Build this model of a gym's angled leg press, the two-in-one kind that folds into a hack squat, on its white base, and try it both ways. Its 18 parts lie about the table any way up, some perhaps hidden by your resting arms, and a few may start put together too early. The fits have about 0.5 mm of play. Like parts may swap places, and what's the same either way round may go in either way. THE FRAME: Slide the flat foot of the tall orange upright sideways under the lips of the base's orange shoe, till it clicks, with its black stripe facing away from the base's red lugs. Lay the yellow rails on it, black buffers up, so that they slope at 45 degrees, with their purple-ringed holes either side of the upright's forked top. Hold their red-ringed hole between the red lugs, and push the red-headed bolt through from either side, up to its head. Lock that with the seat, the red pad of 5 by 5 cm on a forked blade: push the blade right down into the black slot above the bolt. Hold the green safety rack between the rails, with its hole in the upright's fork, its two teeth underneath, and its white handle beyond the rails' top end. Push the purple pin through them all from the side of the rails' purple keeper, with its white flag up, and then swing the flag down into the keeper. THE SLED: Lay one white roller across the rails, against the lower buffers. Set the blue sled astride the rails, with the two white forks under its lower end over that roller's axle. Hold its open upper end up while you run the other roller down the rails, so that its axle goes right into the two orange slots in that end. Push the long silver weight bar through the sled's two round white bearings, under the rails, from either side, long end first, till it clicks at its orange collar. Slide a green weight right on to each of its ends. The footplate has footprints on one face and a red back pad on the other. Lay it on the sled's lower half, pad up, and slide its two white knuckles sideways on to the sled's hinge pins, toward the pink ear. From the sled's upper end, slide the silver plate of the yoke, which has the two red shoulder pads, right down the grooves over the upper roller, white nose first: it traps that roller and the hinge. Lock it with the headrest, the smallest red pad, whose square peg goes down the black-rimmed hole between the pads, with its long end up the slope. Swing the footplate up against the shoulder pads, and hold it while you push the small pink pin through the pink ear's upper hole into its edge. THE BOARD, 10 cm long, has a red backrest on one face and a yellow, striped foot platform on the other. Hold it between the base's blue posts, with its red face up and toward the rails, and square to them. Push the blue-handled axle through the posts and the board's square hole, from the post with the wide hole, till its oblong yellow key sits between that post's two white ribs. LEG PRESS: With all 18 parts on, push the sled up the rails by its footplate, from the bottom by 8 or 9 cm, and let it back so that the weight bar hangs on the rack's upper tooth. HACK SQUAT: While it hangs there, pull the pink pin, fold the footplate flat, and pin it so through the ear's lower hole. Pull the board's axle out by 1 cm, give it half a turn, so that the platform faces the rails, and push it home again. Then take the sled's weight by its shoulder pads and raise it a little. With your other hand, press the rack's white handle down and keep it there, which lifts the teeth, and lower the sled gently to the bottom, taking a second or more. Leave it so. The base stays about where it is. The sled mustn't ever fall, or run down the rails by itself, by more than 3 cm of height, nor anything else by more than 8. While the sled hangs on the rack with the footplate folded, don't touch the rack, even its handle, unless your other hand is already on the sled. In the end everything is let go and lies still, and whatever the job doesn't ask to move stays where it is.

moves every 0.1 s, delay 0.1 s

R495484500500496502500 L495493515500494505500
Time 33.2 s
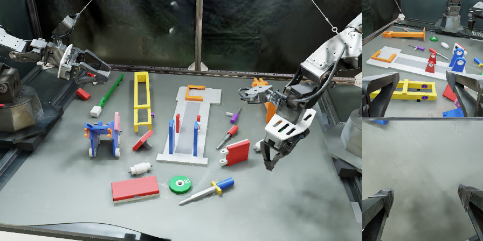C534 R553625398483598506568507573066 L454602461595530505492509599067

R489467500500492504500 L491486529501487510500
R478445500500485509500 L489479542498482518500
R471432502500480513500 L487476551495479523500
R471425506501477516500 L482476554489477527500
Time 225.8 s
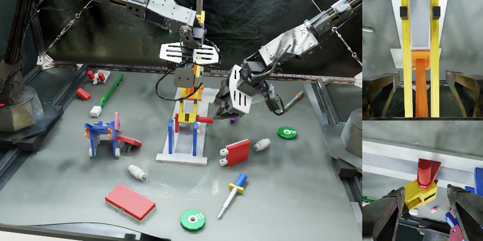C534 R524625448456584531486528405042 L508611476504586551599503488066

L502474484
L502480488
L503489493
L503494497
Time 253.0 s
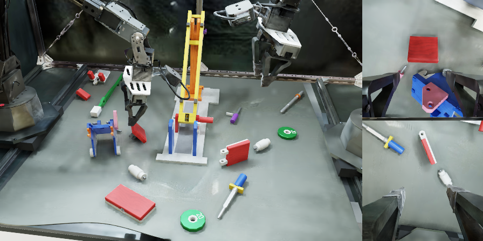C534 R542585417474597498491500600042 L467627445485599497476499597065

L506498501500502498500
L506498501500502497500
L506497501500502497500
L506497500500502497500
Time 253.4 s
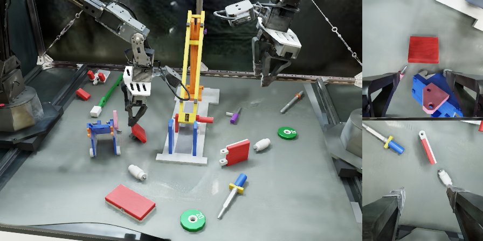C534 R542585417474597498491500600042 L467628446484599498477499597065

L506497501501502498500
L506497501501502498500
L506497501500502497500
L506497501500501497500
L507497501500501497500
L506497500500502497500
L506497501501502497500
L506497501501502497500
L506497500
L506497501
L506497501
L506497501
L506497501
L506497501
L505497500
L505497500
L503497499
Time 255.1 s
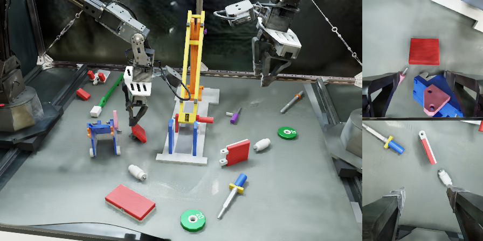C534 R542585417474597498491500600042 L468628446485599498477498597065

L503497499
L503500499
L503503499
L503504499
L501506500
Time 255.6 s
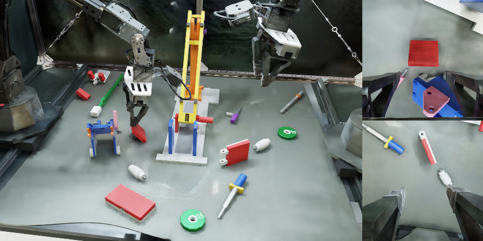C534 R542585417474597498491500600042 L468628446487599498477499597065

L500508500
L499508500
L499509500
L499509500
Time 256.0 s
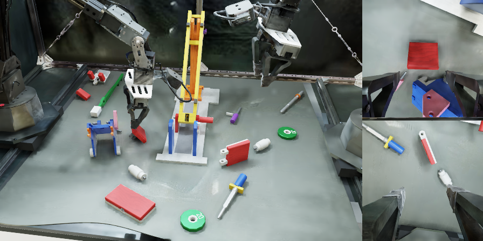C534 R542585417474597498491500600042 L469630446487599498478499597066

L499508500
L500508500
L499510500
L499508500
